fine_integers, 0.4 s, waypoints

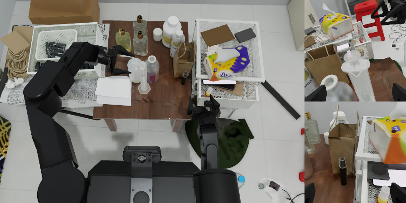R 404 -236 206, 98 8 -17, 8 -100 1, 84. L 536 64 261, -14 -97 -22, -95 19 -23, 72. Camera -17 -23 1233, 36 -1 -93, 0 -100 1
40374,-23623,20606,-23712,-1040,-19887,8447,53558,6435,26127,10982,-16211,11582,7173

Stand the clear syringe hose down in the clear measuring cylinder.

40375,-23620,20606,-23700,-1051,-19886,8381,54556,9770,28131,11111,-16414,11693,7226
